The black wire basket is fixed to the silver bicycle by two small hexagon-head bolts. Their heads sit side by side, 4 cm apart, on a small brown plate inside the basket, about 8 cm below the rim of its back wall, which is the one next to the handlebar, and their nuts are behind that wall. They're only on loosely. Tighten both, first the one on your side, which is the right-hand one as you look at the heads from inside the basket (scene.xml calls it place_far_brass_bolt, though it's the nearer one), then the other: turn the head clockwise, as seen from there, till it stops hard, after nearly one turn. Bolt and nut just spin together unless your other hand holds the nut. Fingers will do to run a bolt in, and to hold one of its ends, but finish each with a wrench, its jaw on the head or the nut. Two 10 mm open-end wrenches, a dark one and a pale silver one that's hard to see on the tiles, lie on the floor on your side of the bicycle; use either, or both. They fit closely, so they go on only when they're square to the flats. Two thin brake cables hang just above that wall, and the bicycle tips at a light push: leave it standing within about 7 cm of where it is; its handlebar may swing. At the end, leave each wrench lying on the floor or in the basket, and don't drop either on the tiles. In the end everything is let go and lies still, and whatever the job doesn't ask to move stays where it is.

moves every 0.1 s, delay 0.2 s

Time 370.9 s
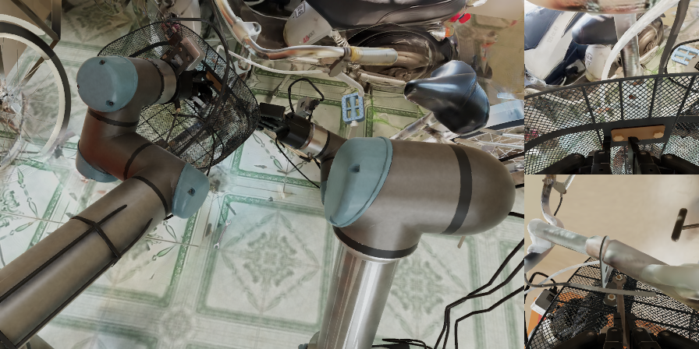C563 R483666377413453516459586531007 L466658386535572560564529429022

L504498498457491456500
L503497499467493467500
L502497500478495477500
L500498500487497487500
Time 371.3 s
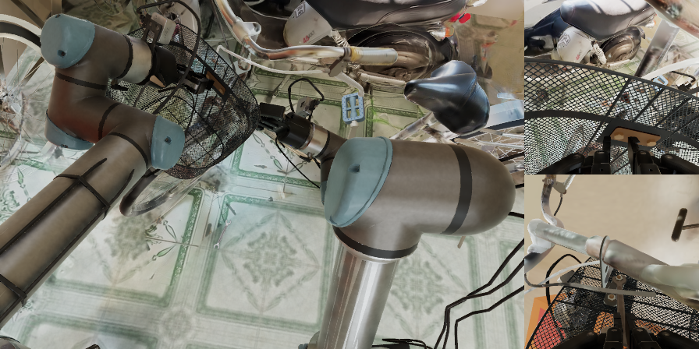C563 R483666377413453516459586531008 L467658385557573537571479432022

L500499500494498493500
L499499500497499497500
hold
hold
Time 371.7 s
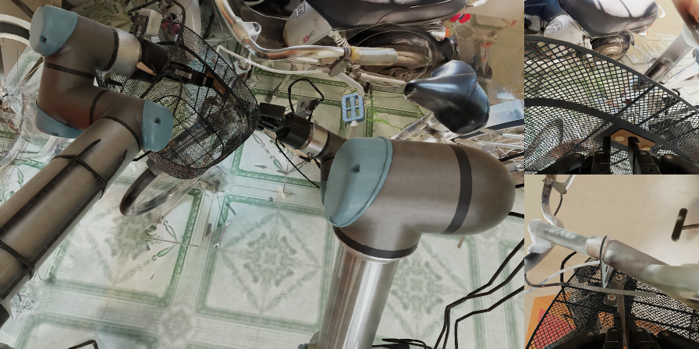C563 R483666377413453516459586531007 L468657385567569529568459439022

hold
hold
hold
hold
